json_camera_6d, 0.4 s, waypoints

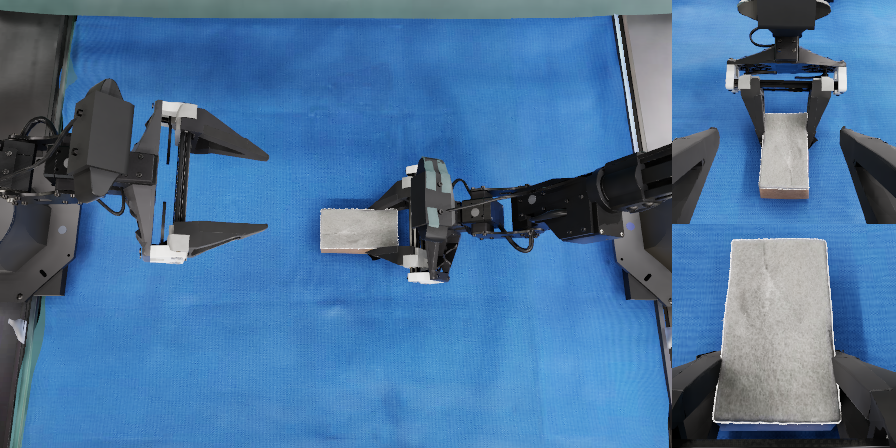R 55 10 671, -81 12 58, 1 -98 21, 46. L -85 -34 489, 94 7 33, 1 98 -22, 68. Camera 676, 0 -21 -98
{"right": {"position": [0.055, 0.010, 0.671], "rotation": [-0.590, -0.178, -0.788, 0.009, -0.977, 0.214], "gripper": 0.046}, "left": {"position": [-0.085, -0.034, 0.489], "rotation": [0.335, -0.207, -0.919, 0.006, 0.976, -0.218], "gripper": 0.068}}

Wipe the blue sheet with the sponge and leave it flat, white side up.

{"right": {"position": [0.059, 0.077, 0.654], "rotation": [-0.583, -0.081, -0.808, -0.153, -0.966, 0.207], "gripper": 0.031}, "left": {"position": [-0.085, -0.034, 0.489], "rotation": [0.334, -0.209, -0.919, 0.006, 0.976, -0.219], "gripper": 0.069}}
